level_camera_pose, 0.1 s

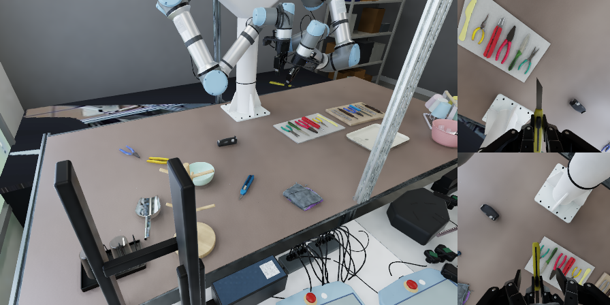R 272 428 1393, 0 100 -1, 49 1 87, 67. L 317 479 1367, -29 94 16, -48 0 -88, 16. Camera 789, 0 56 83, 100 0 0
R568607598500600499549501587067 L579620592471594516452500412016

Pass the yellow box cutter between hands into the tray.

L585624587472594517449500414000
